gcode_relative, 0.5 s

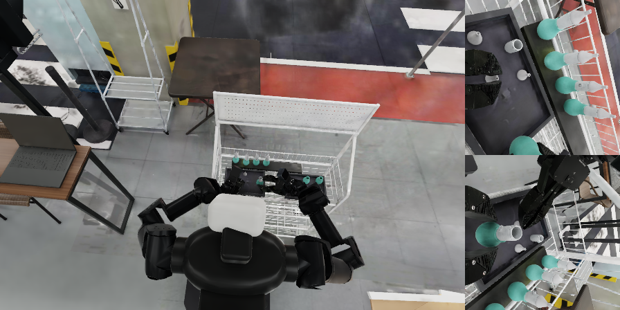R 450 -122 105, 35 73 -59, 90 -43 1, 37. L 472 -18 58, 60 -31 -73, -45 -89 0, 7. Camera -101 12 1335, 50 2 -87, 7 -100 2

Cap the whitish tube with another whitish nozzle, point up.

T1 G91 G1 X0.0 Y0.0 Z0.0 A0.0 B0.0 C0.0 S0.0
T2 G91 G1 X-0.1 Y0.0 Z40.2 A-1.1 B-1.3 C-2.6 S0.0
